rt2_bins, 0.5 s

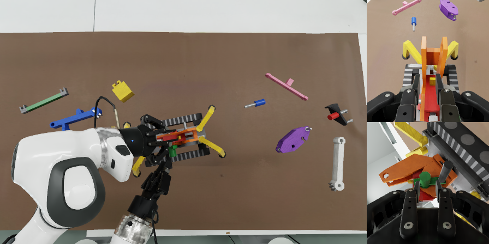R 396 55 145, 83 -40 -40, -12 56 -82, 31. L 486 31 198, 15 -74 -66, -98 -21 0, 24. Camera 462 0 748, 11 0 -99, 0 -100 0

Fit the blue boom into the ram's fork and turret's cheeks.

0 116 113 143 166 145 87 166 128 155 139 138 171 167 185
